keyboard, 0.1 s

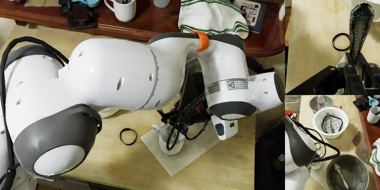R 71 821 458, -67 72 18, 28 2 96, 11. Camera 1025, 0 84 55, 100 0 0

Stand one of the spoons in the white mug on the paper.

> f13 x11
